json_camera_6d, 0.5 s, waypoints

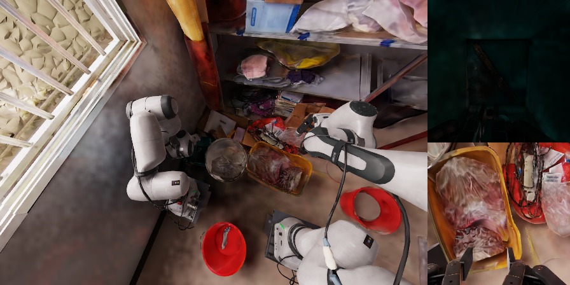R 477 29 736, 9 37 92, 71 -67 20, 49. L -155 76 1230, 17 38 91, 97 11 -23, 13. Camera 1346, -17 -35 -92
{"right": {"position": [0.477, 0.029, 0.736], "rotation": [-0.699, -0.637, 0.326, 0.710, -0.675, 0.203], "gripper": 0.049}, "left": {"position": [-0.155, 0.076, 1.230], "rotation": [0.183, -0.921, 0.345, 0.968, 0.107, -0.229], "gripper": 0.013}}

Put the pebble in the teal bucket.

{"right": {"position": [0.477, 0.029, 0.736], "rotation": [-0.699, -0.636, 0.326, 0.709, -0.675, 0.203], "gripper": 0.050}, "left": {"position": [-0.136, 0.114, 1.338], "rotation": [0.187, -0.927, 0.326, 0.969, 0.120, -0.214], "gripper": 0.000}}
